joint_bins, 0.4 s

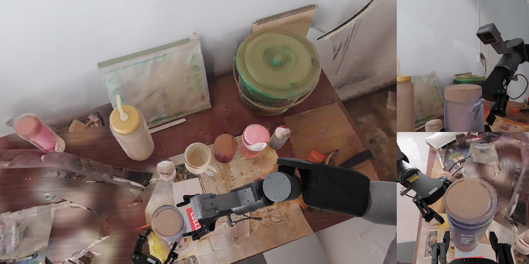R joints 29 53 -49 -132 41 44 28, 271 36 157, 10 80 -60, 99 -13 0, 64. L joints 53 45 9 -118 -24 -42 -18, 245 110 149, 68 -72 15, -73 -68 0, 64. Camera 179 38 933, 35 -13 -93, -35 -94 0

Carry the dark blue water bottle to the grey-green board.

128 125 127 128 128 128 128 178 126 126 129 128 130 130 127 179
